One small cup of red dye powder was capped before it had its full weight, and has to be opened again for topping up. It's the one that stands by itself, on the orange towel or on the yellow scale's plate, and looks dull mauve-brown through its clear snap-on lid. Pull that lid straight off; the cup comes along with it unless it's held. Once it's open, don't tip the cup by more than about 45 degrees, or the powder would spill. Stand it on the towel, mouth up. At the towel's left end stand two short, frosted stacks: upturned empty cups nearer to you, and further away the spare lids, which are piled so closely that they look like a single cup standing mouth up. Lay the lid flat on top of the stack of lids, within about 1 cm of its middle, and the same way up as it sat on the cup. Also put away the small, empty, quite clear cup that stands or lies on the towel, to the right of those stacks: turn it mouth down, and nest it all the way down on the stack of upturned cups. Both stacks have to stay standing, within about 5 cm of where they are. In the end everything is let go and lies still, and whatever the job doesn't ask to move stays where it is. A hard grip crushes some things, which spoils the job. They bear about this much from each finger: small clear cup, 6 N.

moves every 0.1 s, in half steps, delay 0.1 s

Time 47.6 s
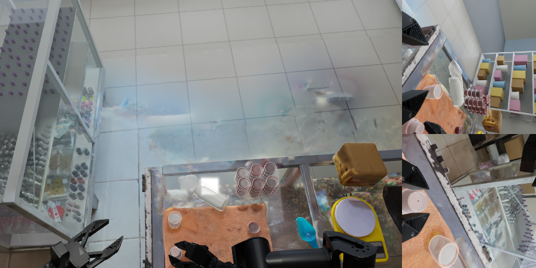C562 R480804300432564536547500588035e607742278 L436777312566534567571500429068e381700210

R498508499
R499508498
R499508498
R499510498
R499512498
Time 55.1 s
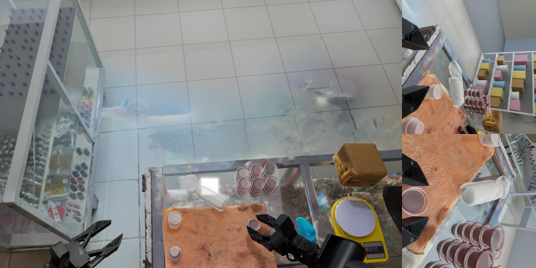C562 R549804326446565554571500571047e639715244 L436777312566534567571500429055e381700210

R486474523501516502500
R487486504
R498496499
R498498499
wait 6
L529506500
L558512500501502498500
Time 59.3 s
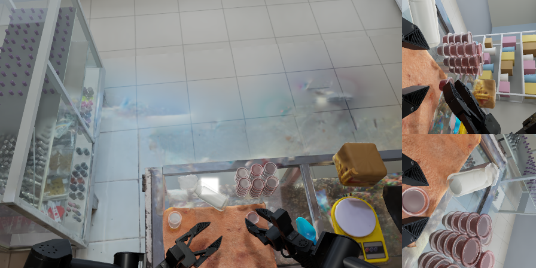C562 R547799329451564559577500564047e639716246 L516795316573524564566500424055e400734272

L553510503501502498500
L551510504
L550514506501502498500
L552508506
L528506502
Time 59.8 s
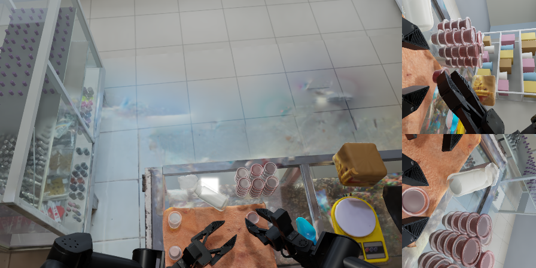C562 R547799329451564559577500564047e639716246 L529798318574522563565500424055e410741278

L524504503
L524508505
L526506503
L521504502502500499500
L516504504
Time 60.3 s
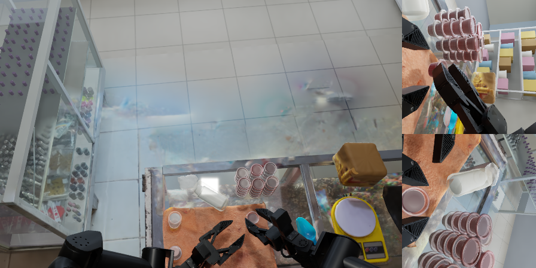C562 R547799329451564559577500564047e639716246 L536800319575522563565500424055e415744280

L516504504
L515504502
L515504502
L511504503
L505502503
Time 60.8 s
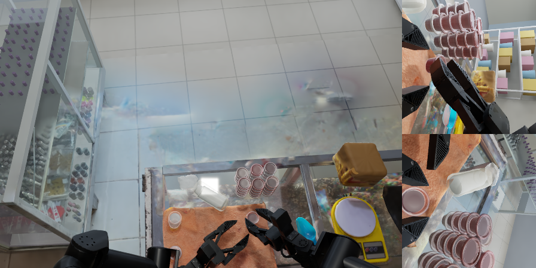C562 R547799329451564559577500564047e639716246 L539801319575521563564500423055e419746280

hold
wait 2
R499500498500490500500 L501502498498492501500
R499500496500482500500 L504502493495484504500
R507500502501482498500 L510500483495482504500
R507500504501482498500 L512496484496484501500
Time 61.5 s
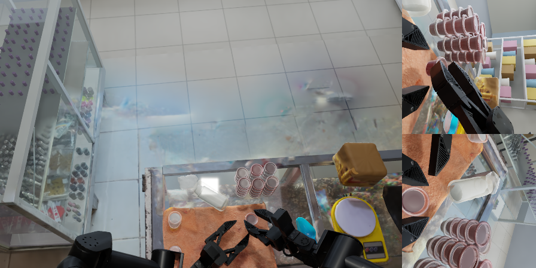C562 R546799328445564554571501571047e639715245 L539802319568524569571501429055e421747280

R507500504502484499500 L512500484498486501500
R507502504502486499500 L511498486498486501500
R507502502502488499500 L511498486498488499500
R505500503501488498500 L511498488499488498500
R505502503499488498500 L510500491501486498500
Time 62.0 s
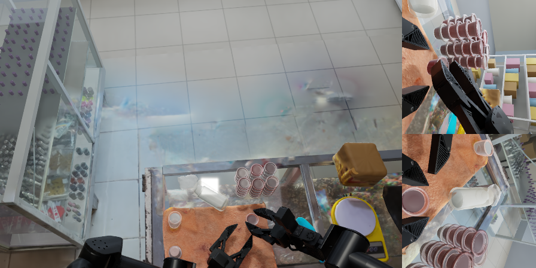C562 R546799327438564546560501580047e639714245 L540802317558525577580501440055e426752279

R505500503500486500500 L510502491503486497500
R503500503502486499500 L509502489503486497500
R502500506502492499500 L508502491501490498500
R501500504500490500500 L508500491501490498500
R501500502500486500500 L505500494502488499500
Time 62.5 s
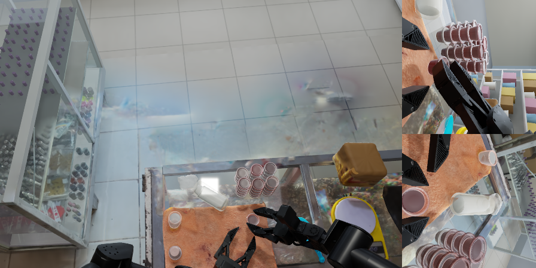C562 R547799327433564538550501586047e639714246 L542802316549523584587501450055e433758276

R504500505502486499500 L510500491501488498500
R501500504502488499500 L510500493503486497500e520534461
R501500504502492499500 L508502493501490498500e510532457
R501500504 L502508493498494499500
R501500504 L499502496
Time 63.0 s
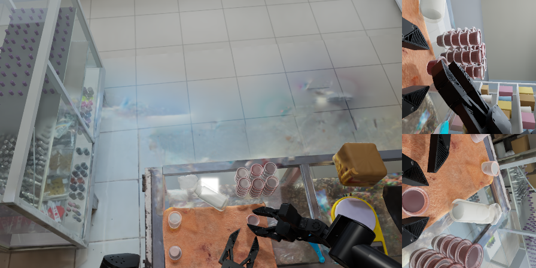C562 R547799326430564531541501591047e639715247 L543802315540520589591500459055e438763270

hold
hold
L516504525e507504496
L535516571e523514487
L533522584e528516483
L512514549e516508489
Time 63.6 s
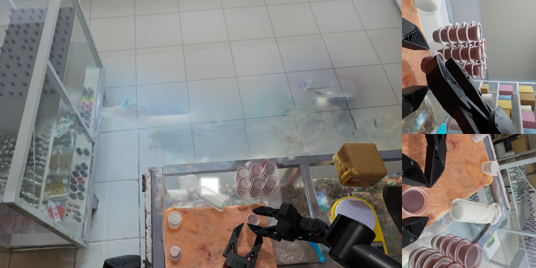C562 R547799327430564532541500591047e639715247 L548804323541520589591500459055e440765268

L503508510
hold
hold
hold
hold
L500500500500502500476
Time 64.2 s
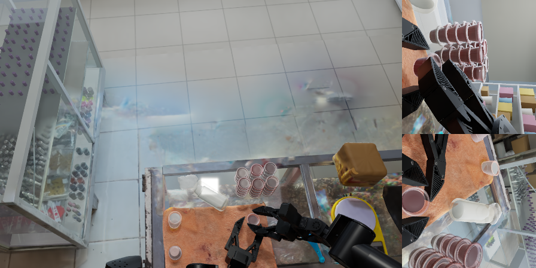C562 R547799327430564532541500591047e639715247 L548805326539520590591500460055e442766267

L500500500500502500476
L498500501500500500482
L500500500500500500493
L500500500500500500495
L500500500500500500495
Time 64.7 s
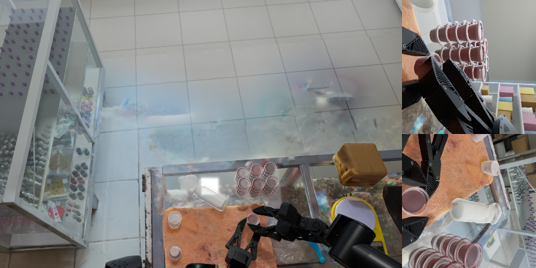C562 R547799327430564532541500591047e639715247 L549805326540520589591500459037e442766267

L500500500500500500495
L500500500500500500505
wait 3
R500496500
R500492500
R500484500
R500476500
R498454501
R496436501 L494506502
R494420502 L492510502
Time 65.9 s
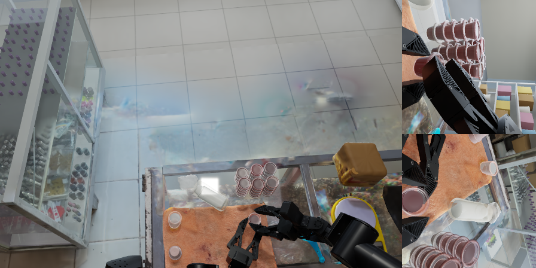C562 R548794327430565531542501591047e639713246 L549804326541520589591500459037e442766267

R500426500
R499452502
R499480502
R499498496
R499500496
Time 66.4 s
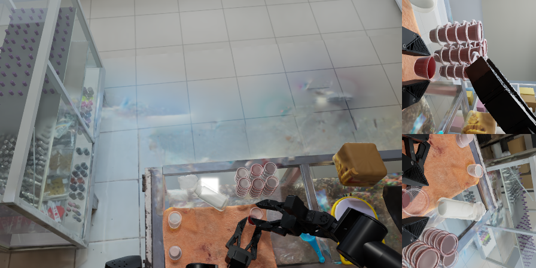C562 R547782327430564532541500591047e641708244 L549805326540520589591500459037e442766267

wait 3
L500508500
L500514500
L502516499
L504514499
L504514499
L501514498
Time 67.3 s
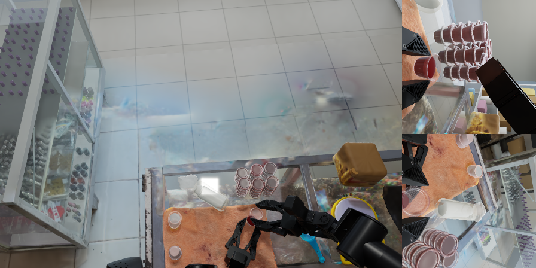C562 R547782327430564532541500591047e641708244 L548809327540520589591501459036e443767266

L501508498
hold
L504498499
L504498499
hold
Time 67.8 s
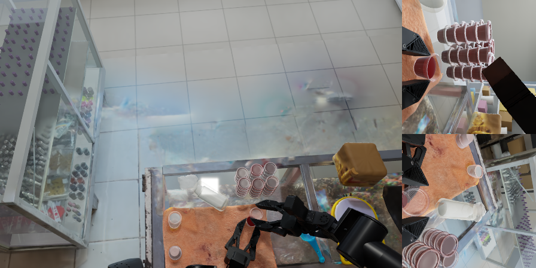C562 R547782327430564532541500591047e641708244 L548810327540520589591500459036e443767265

hold
hold
L500500500500500500521
L500500500500500500521
L500500500500500500516
L500500500500500500506
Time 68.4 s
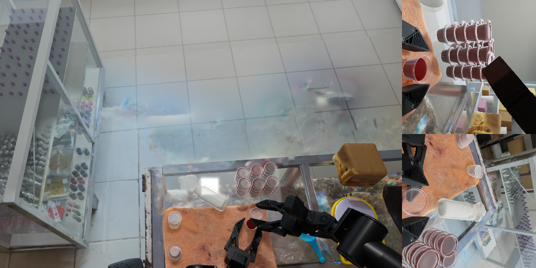C562 R547782327430564532541500591047e641708244 L548810327540520589591500459052e443767265

hold
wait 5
L488478474
L477458448
L468446432498504501500
L463444430496508501500
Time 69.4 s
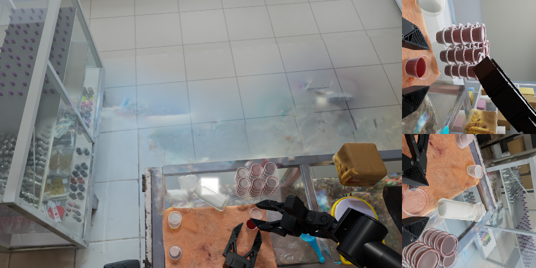C562 R547782327430564532541500591047e641708244 L546805319540521589591500459055e438766265

L447442447498510501500
L432442466499508502500
L413444488499506504500e397452490
L410442497499508502500e389442484
L401444504497506503500
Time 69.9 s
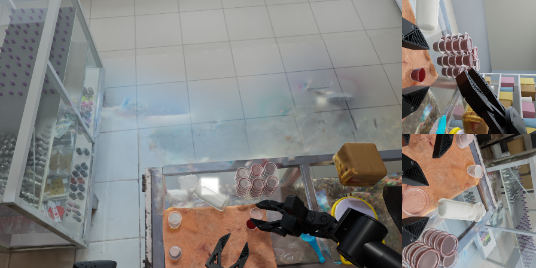C562 R547782327430564532541500591047e641708244 L532790308548523585587500451055e418757264

L404444505497506503500
L405442503499508502500
L403442503499506502500
L399444504499506504500
L401442504499506504500
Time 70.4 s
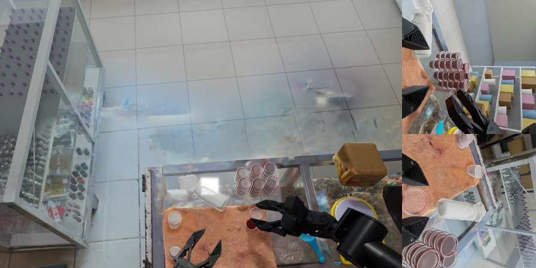C562 R547782327430564532541500591047e641708244 L510776308555526580583499444055e393736255

L397444505499504504500
L399442504499504504500
L397444505499504504500
L398440507499502504500
L396442507499502504500
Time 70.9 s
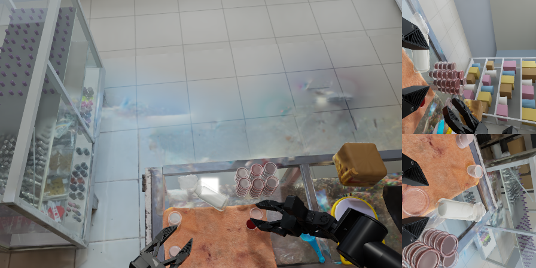C562 R547782327430564532541500591047e641708244 L488762306561528574577499437055e379706230

L397440505499504504500
L397444505500504506500
L399442504502504506500
L433466507502500506500
L469492507502496506500
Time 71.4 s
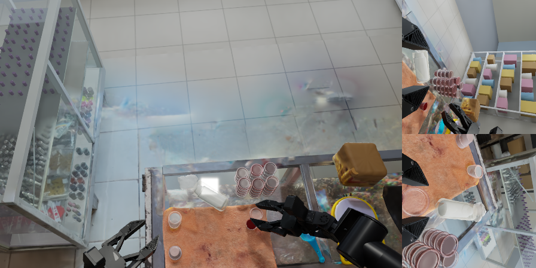C562 R547782327430564532541500591047e641708244 L466748306565530570573499432055e385681205

hold
hold
hold
R490498503e500504506
R465496510500502506500e495514520
R430492523502506514500e488528539
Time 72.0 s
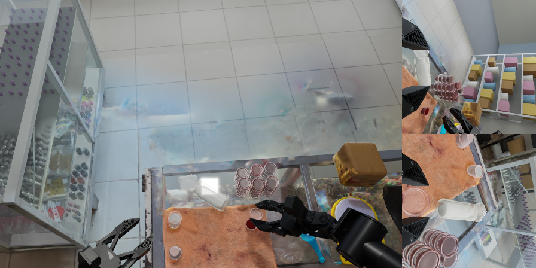C562 R546782327430564532542501591047e640709245 L464747307564531570574500433055e387679203

R400492529503508518500e479538558
R377490528502508520500e468542576
R361490522499506519500e457542590
R354496513496506514500e444536602
R353504503495506510500e433526607
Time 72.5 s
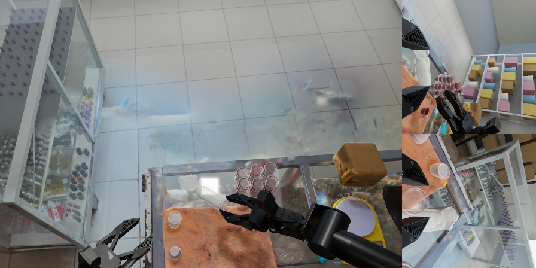C562 R518781333424552538549508587047e633717261 L464747307564531571574500433055e387679203

R360512491496506501500e423514608
R378524481496504493500e415502602
R397530474499502488500e412490592
R422538475501504483500e413482582
R442540473502502479500e420478567
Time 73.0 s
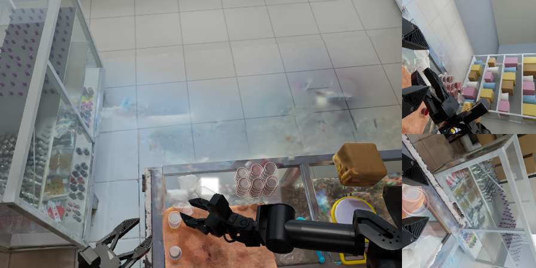C562 R488786330428556542555510583047e614720285 L464747307564531571574500433055e387679203

R463536480504502478500e432476551
R478526488506502484500e446478537
R490516495504500491500e468486520
R498508501e488492508
R502502506
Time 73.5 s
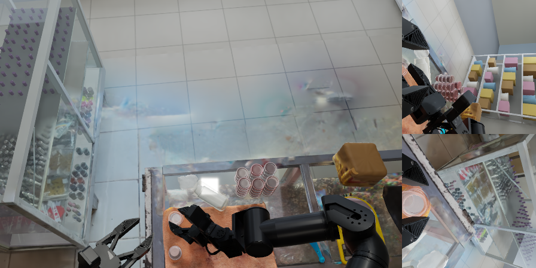C562 R481793326437564544558501582047e600716296 L464747307564531571574500433055e387679203

R501500504
R499498504
R499498504
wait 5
R497506503
R493512506
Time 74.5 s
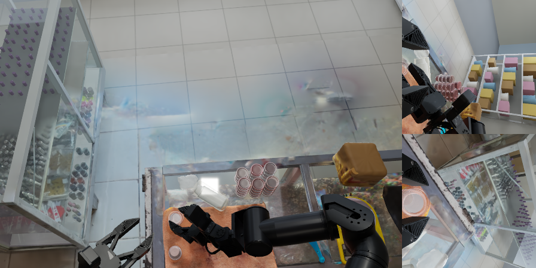C562 R481793327437564544558500582047e600715296 L464747307564531571574500433056e387679203

R491514505
R491514505
R492512502
R494512502
R494510502
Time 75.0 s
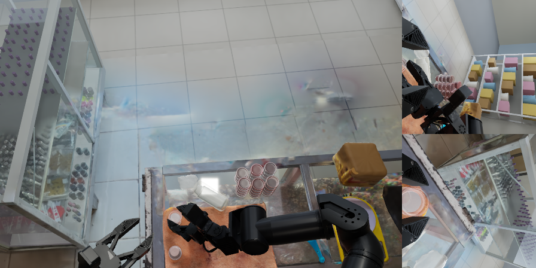C562 R479796328437564545558500581047e598717297 L464747307564531571574500433056e387679203

R496510501
R498510499
R499510498
R499510498
R499510498
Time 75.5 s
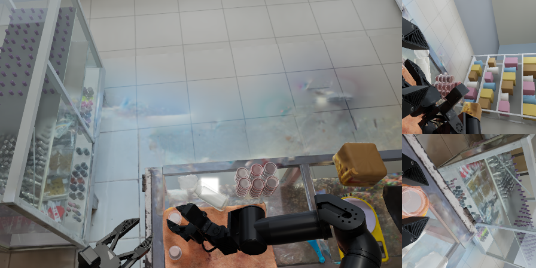C562 R479798329437564544558500581047e597718297 L464747307564531571574500433056e387679203

R499510498
R498510499
R498510499
R497510497
R499510498
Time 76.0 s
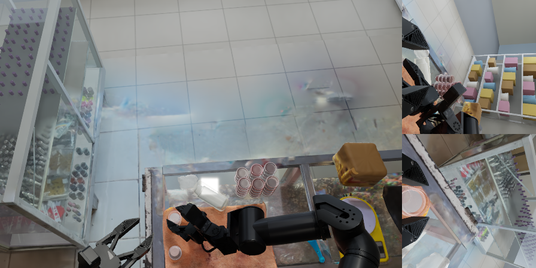C562 R478800329437564545558500581047e596719297 L464747307564531571574500433056e387679203

R499510498
R499508498
R499506496
R499502498
hold
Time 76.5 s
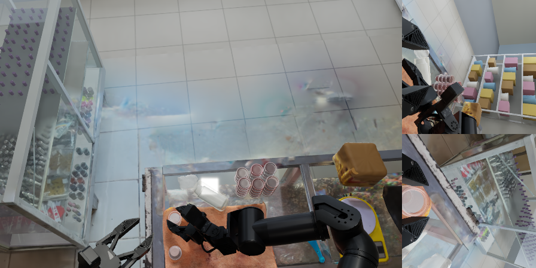C562 R478801329437564544558500582047e596720297 L464747307564531571574500433056e387679203

hold
R499502498500500500516
R499502498500500500516
R499502498500500500513
R500500500500500500505
hold
